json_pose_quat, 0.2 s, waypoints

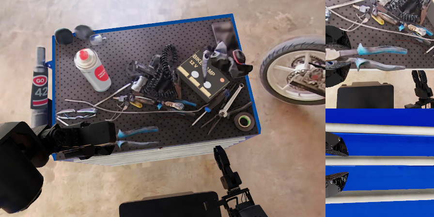R 384 -226 -199, 97 19 -13, 13 0 99, 32. L 423 141 66, 9 -36 -93, -100 -2 -9, 27. Camera 308 -14 761, 27 -2 -96, -13 -99 -2
{"right": {"position": [0.384, -0.226, -0.199], "rotation": [0.414, 0.485, 0.572, 0.515], "gripper": 0.032}, "left": {"position": [0.423, 0.141, 0.066], "rotation": [0.098, 0.695, -0.695, 0.160], "gripper": 0.027}}

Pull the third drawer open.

{"right": {"position": [0.382, -0.227, -0.203], "rotation": [0.413, 0.489, 0.573, 0.512]}, "left": {"position": [0.425, 0.142, 0.069], "rotation": [0.096, 0.694, -0.694, 0.164], "gripper": 0.000}}
